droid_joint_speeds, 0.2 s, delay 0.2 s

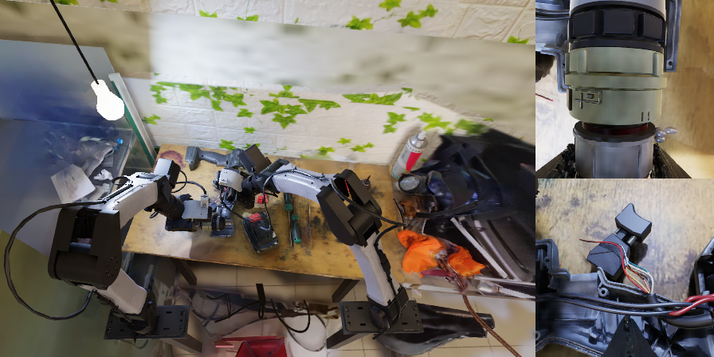R joints 42 128 92 -22 -27 -35, 347 104 49, 5 64 -77, 100 -10 -2, 0. L joints -9 93 53 -45 19 81, 267 211 49, 2 -34 -94, -100 2 -3, 42. Camera -140 7 938, 53 -2 -84, -2 -100 1

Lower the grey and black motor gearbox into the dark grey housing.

[0.00, 0.00, -0.01, 0.01, 0.00, 0.01, 1.00, 0.00, 0.01, -0.02, -0.02, 0.01, 0.00, 0.69]
